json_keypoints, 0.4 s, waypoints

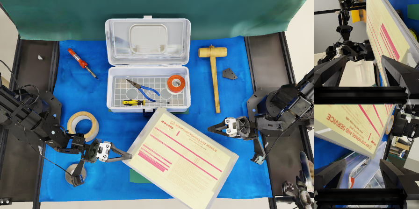R -98 -197 149, 2 87 -50, -11 50 86, 52. L -185 91 172, -21 -96 -21, 12 19 -98, 51. Camera -299 6 1001, 33 -1 -94, -2 -100 1
{"right": {"points": [-100.4, -300.8, 208.8, -93.9, -214.4, 118.3, -102.1, -178.9, 180.0]}, "left": {"points": [-159.7, 205.2, 197.2, -180.9, 97.2, 137.6, -189.3, 84.0, 207.0]}}

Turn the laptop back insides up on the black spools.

{"right": {"points": [-229.3, -288.8, 247.2, -196.1, -235.3, 138.8, -180.6, -187.8, 191.2]}, "left": {"points": [-75.8, 218.2, 160.7, -104.1, 106.9, 110.7, -113.1, 100.5, 181.5]}}
